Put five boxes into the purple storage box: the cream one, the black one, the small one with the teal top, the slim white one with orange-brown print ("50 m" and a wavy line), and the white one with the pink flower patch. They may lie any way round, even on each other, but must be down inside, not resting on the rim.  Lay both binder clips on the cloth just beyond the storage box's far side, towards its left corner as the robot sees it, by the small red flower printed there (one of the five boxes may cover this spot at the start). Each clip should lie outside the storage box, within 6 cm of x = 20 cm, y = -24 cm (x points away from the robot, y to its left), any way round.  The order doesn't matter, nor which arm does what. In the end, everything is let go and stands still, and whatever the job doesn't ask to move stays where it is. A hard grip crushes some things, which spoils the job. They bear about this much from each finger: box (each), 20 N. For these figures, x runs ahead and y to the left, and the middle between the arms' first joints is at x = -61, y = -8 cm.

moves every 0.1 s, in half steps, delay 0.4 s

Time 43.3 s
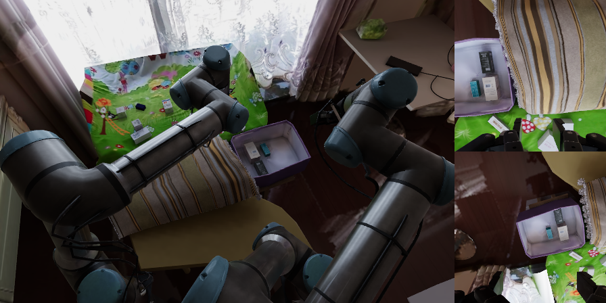C555 R575656382498588548400501495087 L486691417497598518402501479041

R399610631481458489500 L309434405518510503500
R390618638479456489500 L309434405518510503500
R386620644479454487500 L309434403518510503500
R384622646477454487500 L309434403516510503500
R384622648477454487500 L309434403516510505500
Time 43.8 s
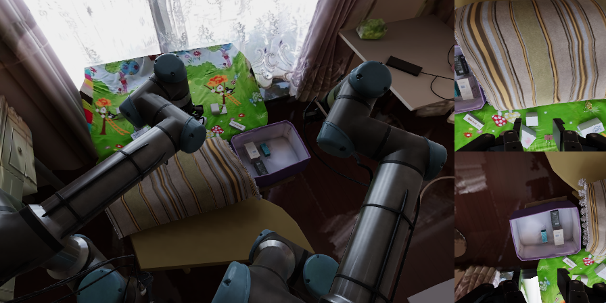C555 R567666394495591542402504481044 L457681403497596527401501484041

R384624648477452487500 L311434403516510505500
R384624648477452487500 L311434403516510505500
R384626646477450487500 L311436401516510505500
R386630644477448485500 L325440408516510503500
R386634642477448485500 L336444415514510503500
